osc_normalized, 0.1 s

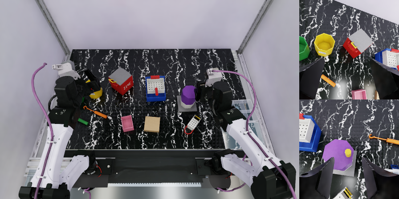R 322 -224 199, 91 19 -38, 20 -98 -1, 46. L 309 291 281, 95 2 -32, 12 -94 31, 86. Camera -176 11 952, 51 1 -86, 0 -100 -1

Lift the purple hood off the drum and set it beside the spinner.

[0.057, 0.012, -0.013, 0.006, -0.045, 0.007, -0.06, 0.000, 0.000, 0.000, 0.000, 0.000, 0.000, -1.00]
